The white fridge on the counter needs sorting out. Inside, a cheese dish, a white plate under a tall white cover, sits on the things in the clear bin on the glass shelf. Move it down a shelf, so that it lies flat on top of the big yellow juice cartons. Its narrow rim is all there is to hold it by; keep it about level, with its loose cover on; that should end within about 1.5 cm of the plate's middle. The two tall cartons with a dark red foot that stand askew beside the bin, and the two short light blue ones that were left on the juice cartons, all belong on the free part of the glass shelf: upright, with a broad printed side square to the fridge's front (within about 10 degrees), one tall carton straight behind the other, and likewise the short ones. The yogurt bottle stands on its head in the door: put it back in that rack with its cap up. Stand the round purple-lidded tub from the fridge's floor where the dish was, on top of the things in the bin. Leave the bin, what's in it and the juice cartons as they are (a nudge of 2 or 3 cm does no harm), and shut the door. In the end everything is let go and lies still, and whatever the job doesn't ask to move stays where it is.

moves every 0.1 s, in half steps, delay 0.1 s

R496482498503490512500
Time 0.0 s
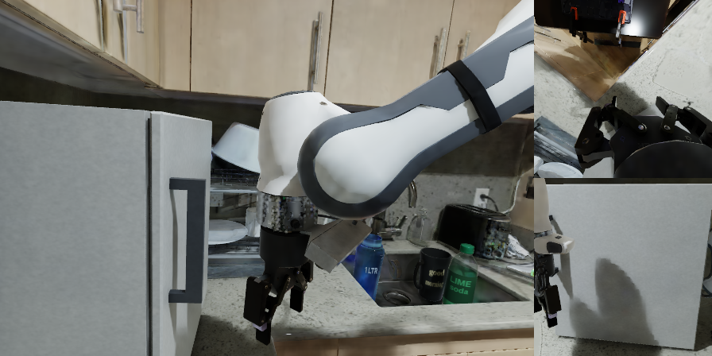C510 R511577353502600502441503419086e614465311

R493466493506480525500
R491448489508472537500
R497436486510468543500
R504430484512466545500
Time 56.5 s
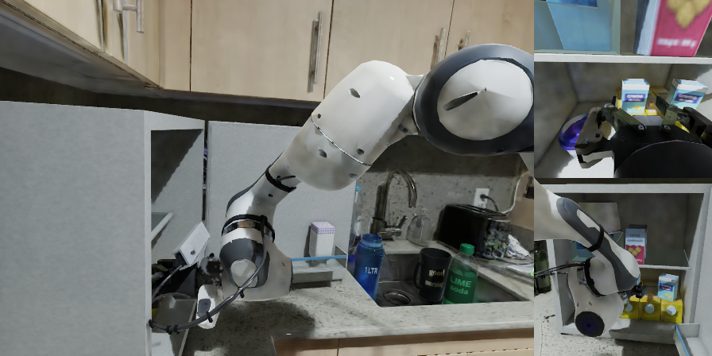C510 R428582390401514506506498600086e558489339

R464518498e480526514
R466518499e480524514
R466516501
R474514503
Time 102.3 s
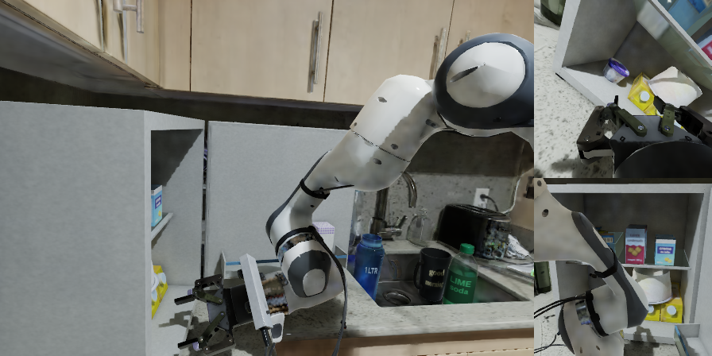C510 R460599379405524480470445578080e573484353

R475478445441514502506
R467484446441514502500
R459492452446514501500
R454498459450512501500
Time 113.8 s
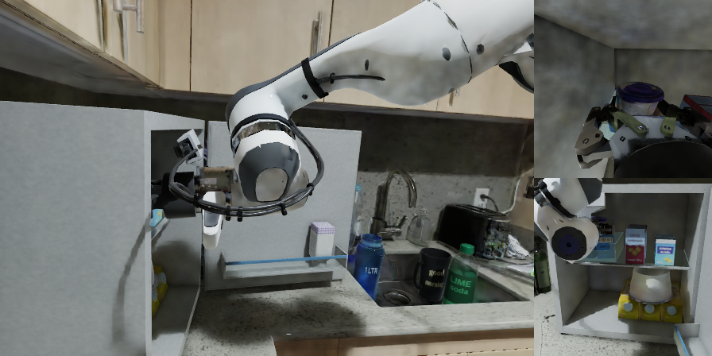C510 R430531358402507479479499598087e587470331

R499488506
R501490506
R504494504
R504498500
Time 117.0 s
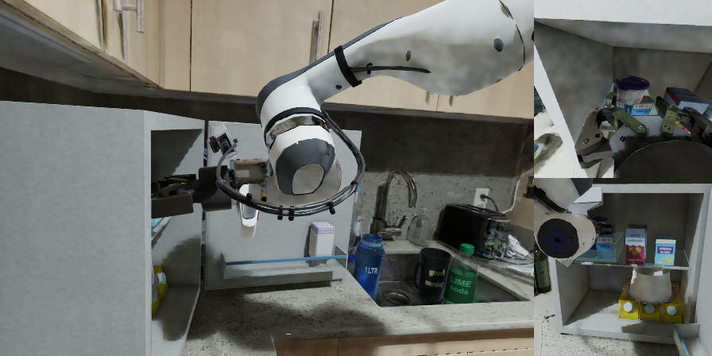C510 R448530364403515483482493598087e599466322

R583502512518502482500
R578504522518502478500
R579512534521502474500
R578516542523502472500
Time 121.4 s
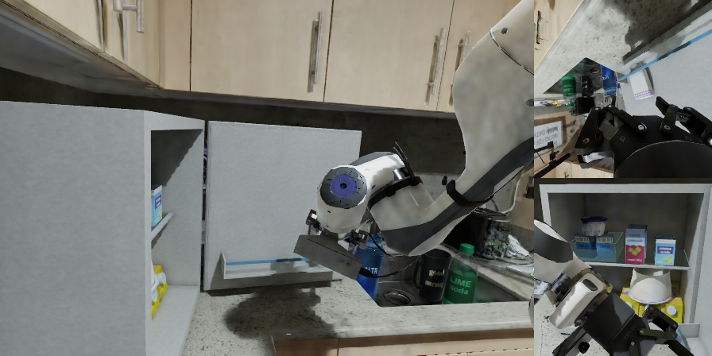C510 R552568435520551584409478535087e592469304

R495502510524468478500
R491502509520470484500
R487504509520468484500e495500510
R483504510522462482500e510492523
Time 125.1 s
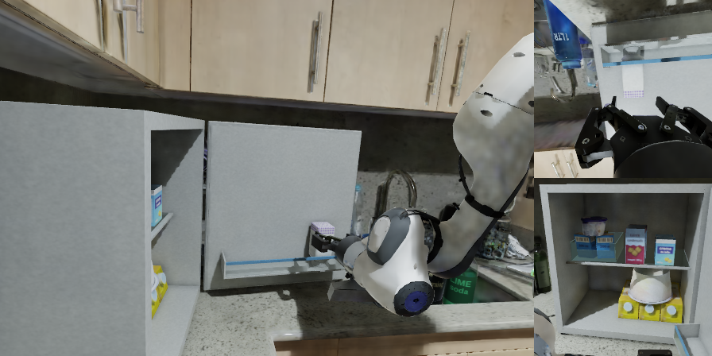C510 R549568449482503598402491483087e613469341

R489604553502498498500e583600699
R489618545497498492500e557594679
R486616537495498489500e528580645
R483596528495500491500
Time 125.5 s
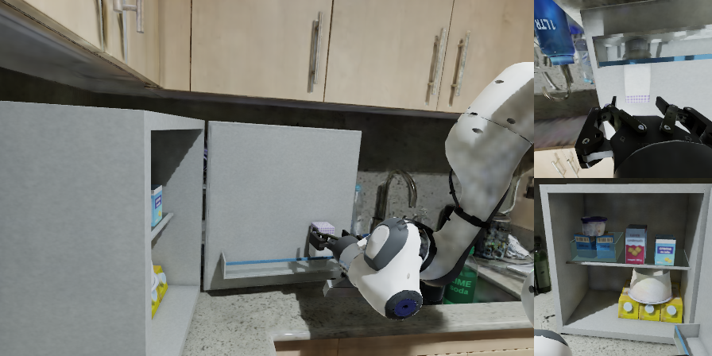C510 R550575457481498598402494481087e618474355

R480560518494500495500
R480534514498498496500
R482522514
R484520515498498496500
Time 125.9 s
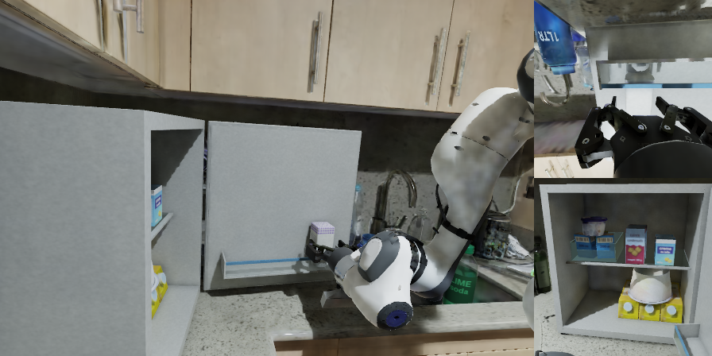C510 R548581460481499598402498481087e617479364

R486518515499498494500
R489518511
R489520505
R490520499
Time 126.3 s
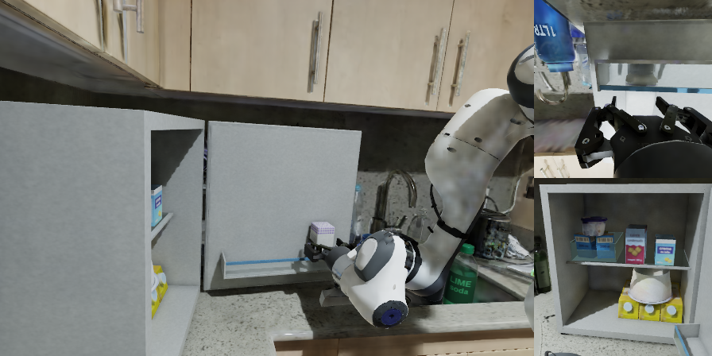C510 R548580462482498598402501482087e615480365

R488522495
R490522495
R490520495496498500460
R494516497498498502460
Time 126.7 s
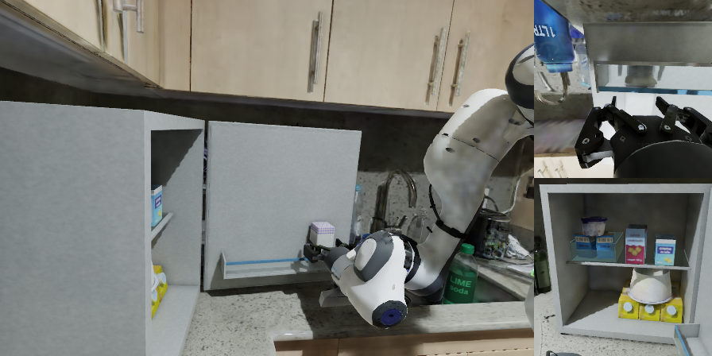C510 R547582462481499598402501481084e614480365

R494510499498498502460
R496504502500498502460
R496498502500498502460
R498496502500500502460
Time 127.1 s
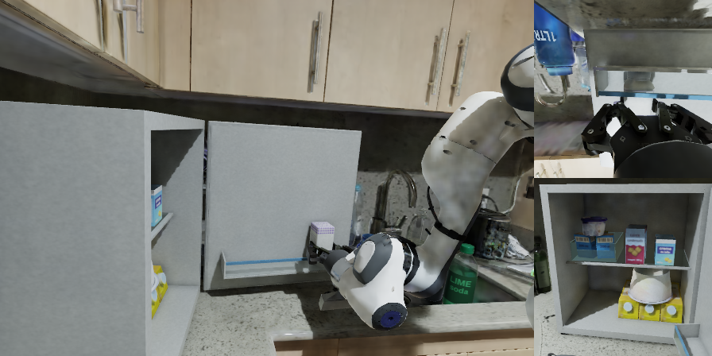C510 R547583462481500598402501481057e614480366

R498496500500500502460e506502501
R498496500500500502460e506502501
hold
hold
hold
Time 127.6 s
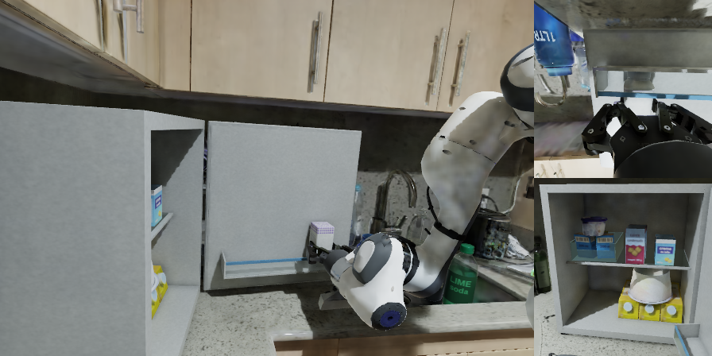C510 R547583462481500598402501481057e614481366

hold
hold
hold
hold
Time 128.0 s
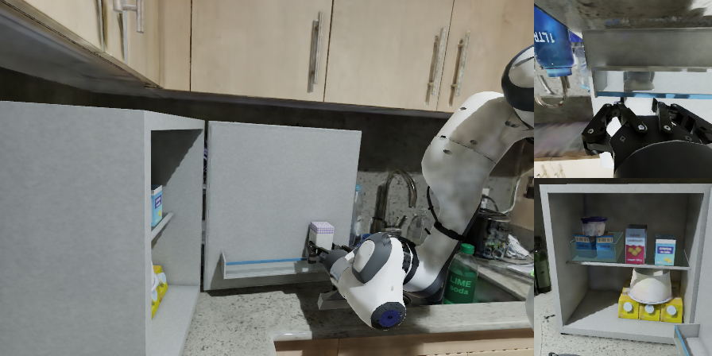C510 R546583462481501598402500481057e614481366

hold
hold
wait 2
R500474500
R500450500
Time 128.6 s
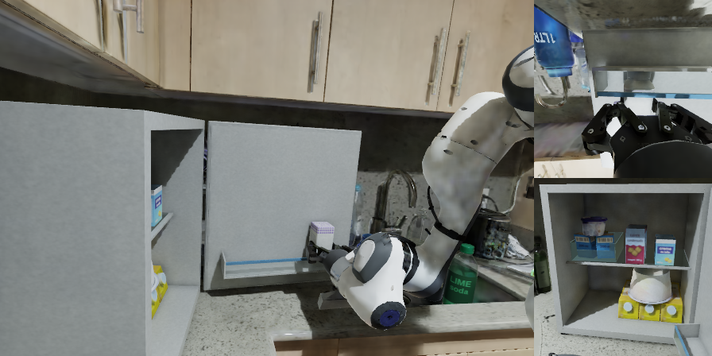C510 R546583462481501598402499481057e614480365

R502426498503500492490
R509408495503500486490
R517412490507504471490e458436381
R522420484510506459490e450442380
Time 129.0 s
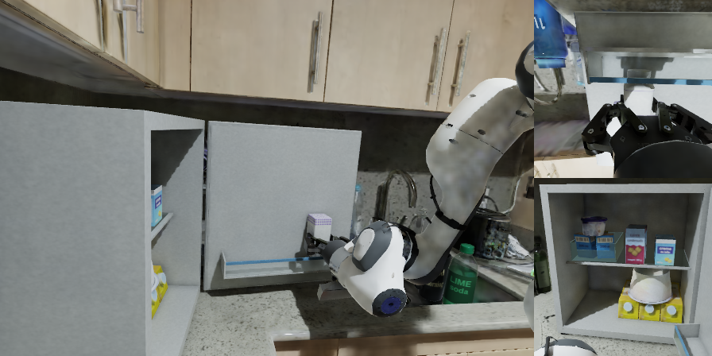C510 R544574463478500597403505478057e613476358

R524446482518506421490
R526472484523506390490
R527488487527508366490
R525496488530508356490
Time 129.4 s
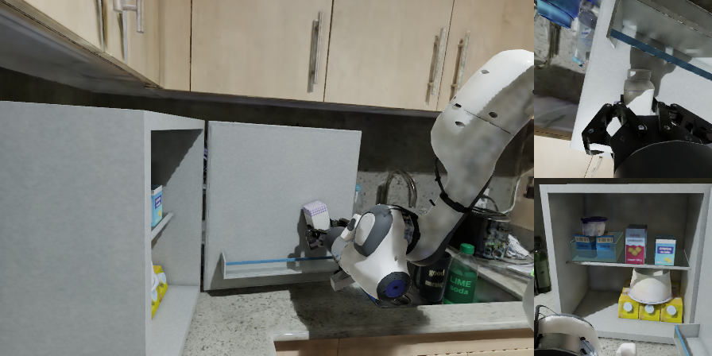C510 R544568462477500597417551480057e609471349

R523498492531508352490
R521496492531508350490
R521494494533508351490
R519492494533508349490e484492476
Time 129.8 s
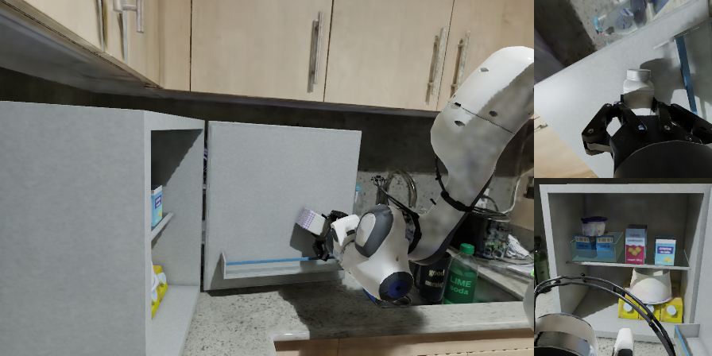C510 R545568461477501597477597494057e608471348

R519490494533508349490
R520490496533508349490
R519490494533508347490
R519492494533508347490
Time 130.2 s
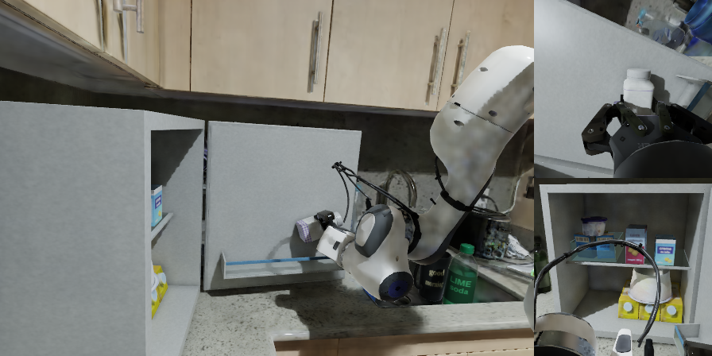C510 R545568461477501597551585511057e607471347

R519492494533508347490
R519490496534508345490
R518502502529508374490
R518514506522508404490
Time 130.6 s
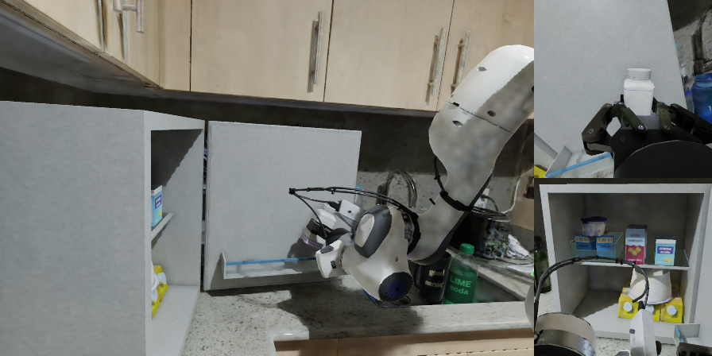C510 R544569461477501597594525522057e607471348

R518532506514508443490
R516546506507508473490e522528564
R514544505505508490490e520526560
R514548505502508498490
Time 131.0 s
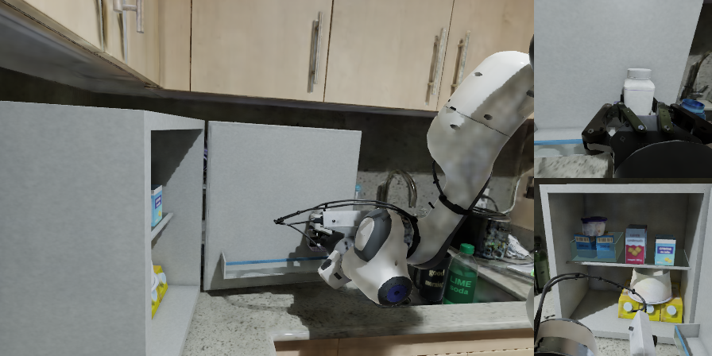C510 R545572461478501598598499522057e608472352

R516544506502508502490
R514540505502506502490
R512532505502506504490
R510526505502506504490
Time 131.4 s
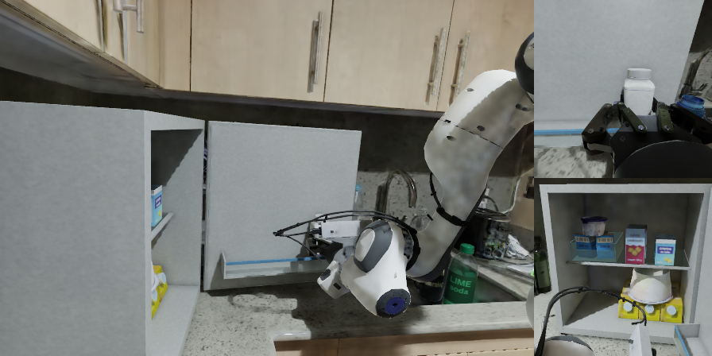C510 R546578461479501598598498522057e610475358

R508522505502506504490e484514522
R507522507502506502490e480512518
R505518507502506502490
R505514507502506504490
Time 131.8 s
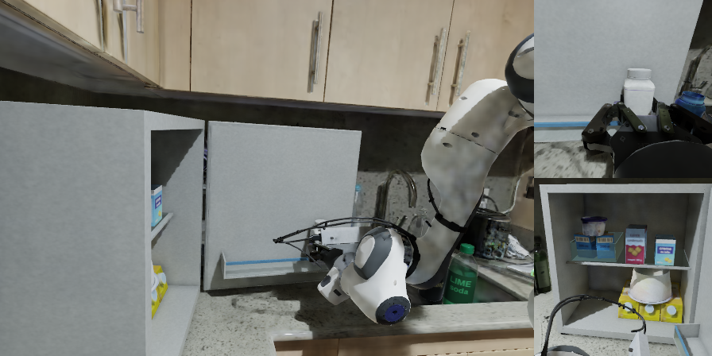C510 R546582461479502598598497521057e610477361

R507514509503506506490
R509510509503506506490
R509508509501506506490e483506508
R509504509502506504490e483504504
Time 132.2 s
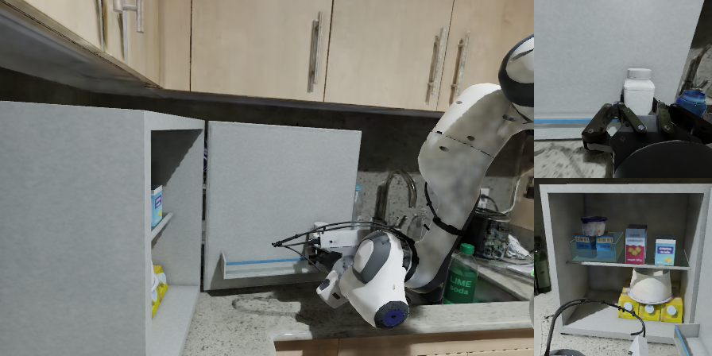C510 R546584461479502598598498521057e609478363

R507498507502506504490
R507498507501506506527
R511498507501506506527
R512498505501506506527
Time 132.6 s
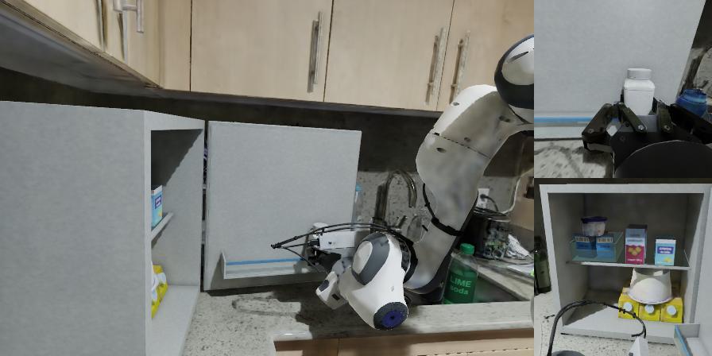C510 R545583461479501598598498521063e608479363

R510502501500506504520
R506504499498504502510
R504504496
R504502498
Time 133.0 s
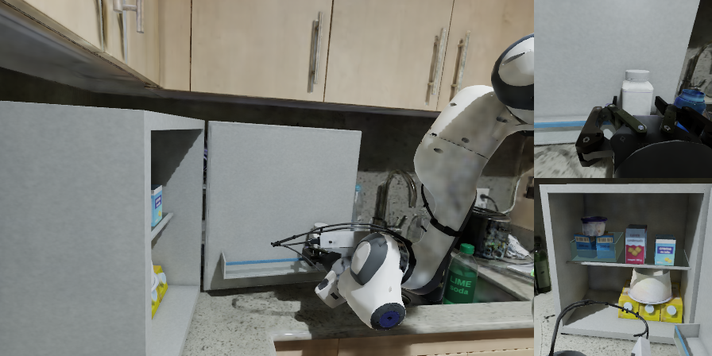C510 R546583462481500598598499519083e607479363

R504502498
hold
hold
hold
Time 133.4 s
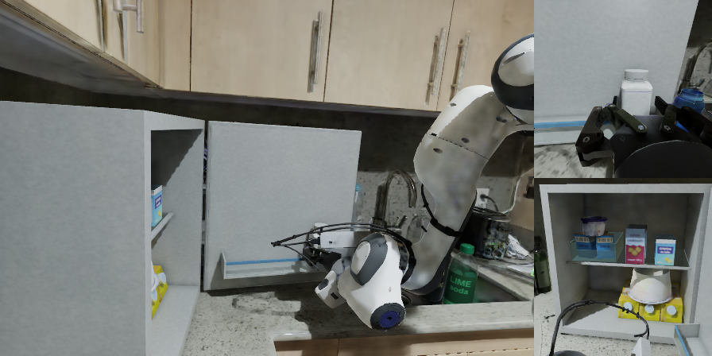C510 R546584462481500598598500519083e607478363

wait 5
R505500470
R512500445
R512472423494506497494
R509438410488510497494
R503390414481518492485
